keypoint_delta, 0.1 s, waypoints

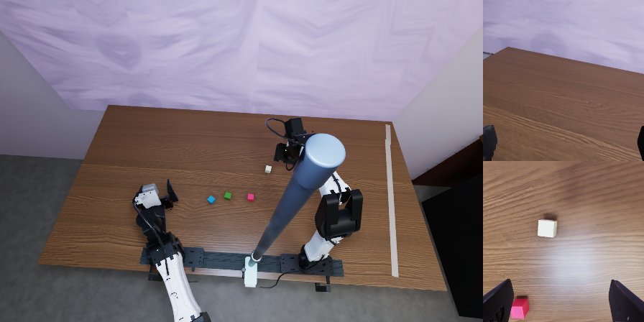R 197 831 478, -7 95 31, 97 13 -18, 61. L -300 804 340, -23 12 97, 97 -7 24, 96. Camera 1009, 2 87 49, 100 -2 0

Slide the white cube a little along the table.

R474538531509512474500504471 L500501500500499500500499500
